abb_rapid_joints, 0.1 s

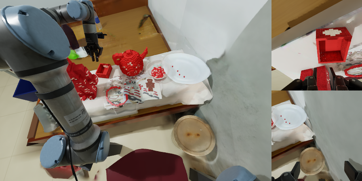R joints 58 -145 115 -84 -76 -29, 266 -334 413, 47 -1 -88, -1 -100 1, 87. L joints -68 -123 -75 -103 101 18, 547 527 128, -53 -1 -85, 1 -100 0, 29. Camera 121 27 654, 42 25 -88, 27 -95 -14
T_ROB_R: MoveAbsJ [57.7,-145.0,114.7,-84.3,-76.0,-29.3], vmax, fine, tool0;
T_ROB_R: g_MoveTo 87.1;
T_ROB_L: MoveAbsJ [-68.5,-122.6,-74.8,-103.1,101.1,17.7], vmax, fine, tool0;
T_ROB_L: g_MoveTo 28.6;

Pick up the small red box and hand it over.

T_ROB_L: MoveAbsJ [-68.5,-126.2,-71.5,-105.5,101.2,16.4], vmax, fine, tool0;
T_ROB_L: g_MoveTo 28.3;
